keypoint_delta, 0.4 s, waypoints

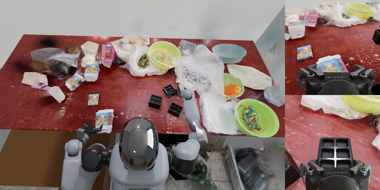R 285 1296 835, -32 75 58, 87 -1 49, 93. L -341 1158 462, 22 56 80, 96 3 -28, 102. Camera 1359, 1 85 52, 100 -1 0

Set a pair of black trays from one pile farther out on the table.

R472512551527499533522499491
